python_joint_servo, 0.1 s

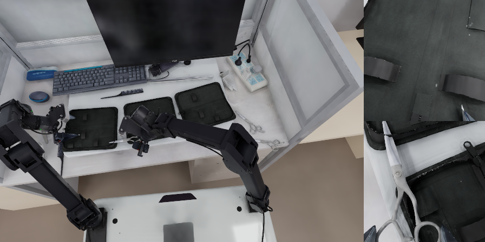R joints 56 117 91 -32 -7 -16, 274 127 98, 17 50 -85, 95 -30 2, 56. L joints 34 125 96 -76 42 115, 367 413 73, 18 -65 -74, -96 -27 0, 88. Camera -82 -22 917, 46 -3 -89, -9 -100 -1
right.servo_j([0.973, 2.036, 1.585, -0.566, -0.120, -0.280])
right.gripper.move(0.056)
left.servo_j([0.586, 2.182, 1.679, -1.319, 0.725, 2.005])
left.gripper.move(0.088)

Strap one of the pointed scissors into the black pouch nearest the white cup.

right.servo_j([0.980, 2.046, 1.592, -0.535, -0.122, -0.270])
right.gripper.move(0.049)
left.servo_j([0.576, 2.199, 1.666, -1.284, 0.681, 1.997])
